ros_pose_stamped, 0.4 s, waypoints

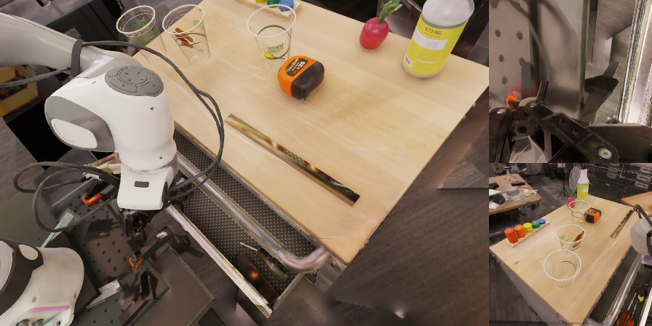R 223 -50 -92, -42 -1 -91, 91 4 -42, 87. Camera 320 -372 451, 20 46 -86, 71 -68 -20
pose: {position: {x: 0.2235, y: -0.0503, z: -0.0924}, orientation: {x: -0.677, y: -0.704, z: 0.151, w: 0.153}}
gripper: {position: 0.0869}

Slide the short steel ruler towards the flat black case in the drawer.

pose: {position: {x: 0.2240, y: -0.0336, z: -0.0887}, orientation: {x: -0.678, y: -0.705, z: 0.147, w: 0.149}}
gripper: {position: 0.0872}
